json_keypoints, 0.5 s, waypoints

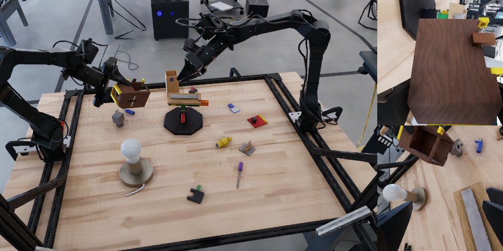R 127 -2 206, -20 78 -60, 75 -27 -61, 79. L 111 205 181, -32 -86 -40, -2 -42 91, 72. Camera -659 95 726, 72 -11 -69, -15 -99 0
{"right": {"points": [151.2, -94.8, 277.6, 89.9, 11.9, 236.1, 163.8, -15.3, 175.7]}, "left": {"points": [149.5, 308.3, 229.8, 110.4, 186.1, 222.9, 112.0, 224.8, 139.6]}}

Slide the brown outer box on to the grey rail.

{"right": {"points": [168.0, -59.8, 260.5, 89.9, 33.5, 215.0, 185.2, 47.4, 189.2]}, "left": {"points": [149.9, 307.3, 232.0, 111.4, 193.7, 206.4, 112.6, 215.0, 160.2]}}
